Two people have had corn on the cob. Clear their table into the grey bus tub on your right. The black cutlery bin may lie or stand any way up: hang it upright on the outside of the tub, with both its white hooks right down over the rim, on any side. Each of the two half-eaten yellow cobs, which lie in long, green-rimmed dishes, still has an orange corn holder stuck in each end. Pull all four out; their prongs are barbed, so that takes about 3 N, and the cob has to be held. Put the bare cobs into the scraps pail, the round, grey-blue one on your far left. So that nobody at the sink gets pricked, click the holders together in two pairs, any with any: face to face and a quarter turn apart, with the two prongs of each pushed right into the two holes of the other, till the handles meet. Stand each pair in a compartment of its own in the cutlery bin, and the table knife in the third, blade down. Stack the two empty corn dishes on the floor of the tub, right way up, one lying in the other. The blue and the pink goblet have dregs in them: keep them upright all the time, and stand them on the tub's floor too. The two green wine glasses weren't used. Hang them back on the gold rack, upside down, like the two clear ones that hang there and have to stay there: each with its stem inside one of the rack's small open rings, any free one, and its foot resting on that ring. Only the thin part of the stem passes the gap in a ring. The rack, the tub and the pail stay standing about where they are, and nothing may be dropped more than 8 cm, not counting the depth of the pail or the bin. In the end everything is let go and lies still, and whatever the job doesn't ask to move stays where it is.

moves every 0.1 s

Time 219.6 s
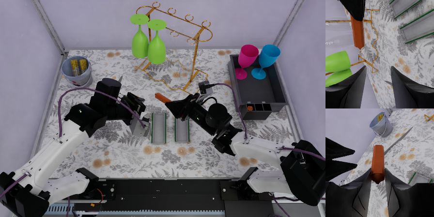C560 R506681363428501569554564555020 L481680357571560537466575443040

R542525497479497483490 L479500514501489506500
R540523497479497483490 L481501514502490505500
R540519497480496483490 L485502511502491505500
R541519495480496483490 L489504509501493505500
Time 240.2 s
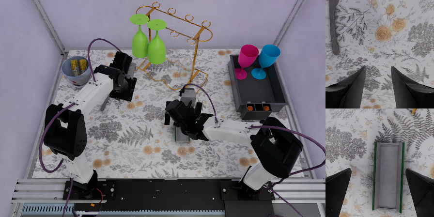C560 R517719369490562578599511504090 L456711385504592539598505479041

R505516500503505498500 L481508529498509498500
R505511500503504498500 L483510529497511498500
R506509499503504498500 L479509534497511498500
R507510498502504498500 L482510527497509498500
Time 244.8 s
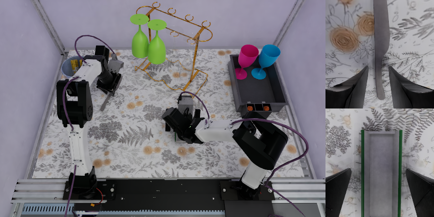C560 R519732368499565576600501501090 L434734407510597523592500461034

R504508502 L500502504
R504506502 L500501503
R503505502 L500501503
R503505502 L500501503
R503505502 L500501503
R503505502 L500501503
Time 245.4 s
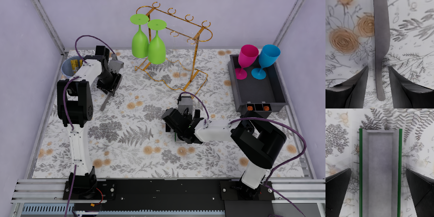C560 R520733368500566575600499501090 L434734407510597523592500461034

R503503502 L500501503
R502501501 L500501503
L500501503
R502501499
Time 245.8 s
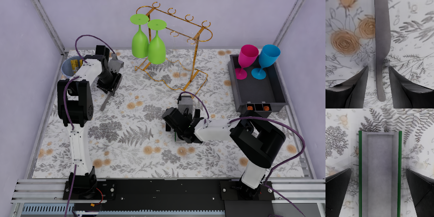C560 R520733369500565576600500501090 L434734408510597523592500461034

R502502498
R502501498
hold
hold
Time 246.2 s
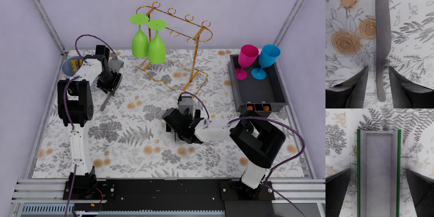C560 R520734368500566575600499501090 L434734408510597524592500461034

hold
R500500500500500500460 L500501500500500500467
R500500500500500500460 L500501500500500500467
R500499500500500500471 L499501500500500501480
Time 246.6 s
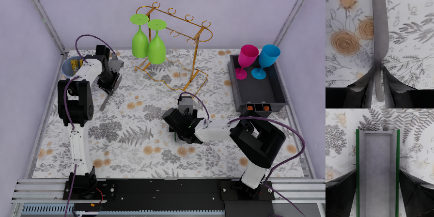C560 R520734368500566575600499501063 L434734408510597524592500462013

R500500499500500500487 L499501499500500501489
R500500499500500500487 L499501500500500500489
R500500499500500500486 L498501499500500500489
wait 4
R500496500 L500496499
R500492500 L500491499
R501479498 L500478499
R502465496 L500465499
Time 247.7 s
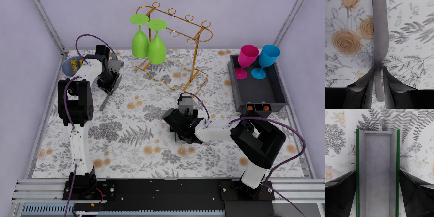C560 R522733367501566575600497501064 L434734409509597523593501462013

R504445492 L505454495
R502427492 L512447489
R508427497502500503490 L522453475
R516438499 L531455466498499499490
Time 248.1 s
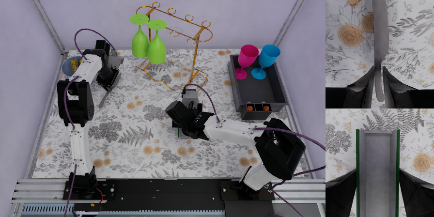C560 R523716366499565576600500501064 L436728408507597522593501462013

R523457500 L535454465
R532471506 L533457466500495497490
R536475513 L526464468498491496490
R537474518 L521470469496487496490
